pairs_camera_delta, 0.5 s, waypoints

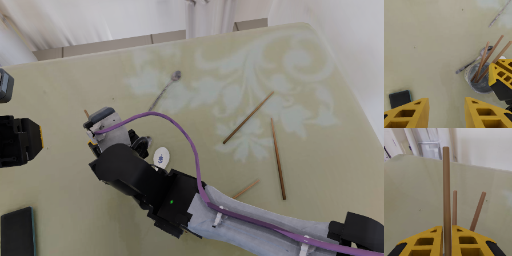R -183 18 537, -66 -47 58, 74 -54 40, 4. L -271 16 425, -3 -5 100, 99 -11 3, 28. Camera 698, 0 -40 -92

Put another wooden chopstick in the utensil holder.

R: position x=+2 y=+12 z=+21 rotation rx=+0.6 ry=-1.4 rz=+0.1 grip=-4 | L: position x=+0 y=+0 z=+0 rotation rx=-0.1 ry=-0.1 rz=+0.0 grip=+1
